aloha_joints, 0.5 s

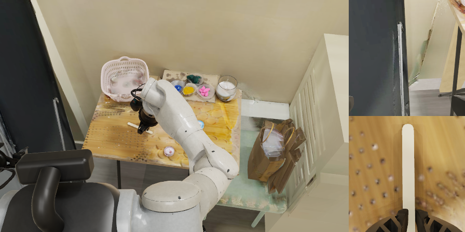R joints -49 -61 46 -78 -21 57 73, 475 -125 20, 9 26 -96, 88 -48 -4, 8. L joints 117 -79 -124 -135 6 51 -50, 352 309 143, 78 -18 -60, -25 -97 -3, 82. Camera -191 -194 1077, 56 -4 -83, -7 -100 0
[2.044, -1.385, -2.159, -2.356, 0.111, 0.887, -0.867, 1.00, -0.852, -1.064, 0.802, -1.357, -0.363, 0.987, 1.279, 0.10]

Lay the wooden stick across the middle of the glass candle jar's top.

[2.044, -1.385, -2.159, -2.356, 0.111, 0.887, -0.867, 1.00, -0.859, -1.030, 0.846, -1.373, -0.351, 1.017, 1.273, 0.06]
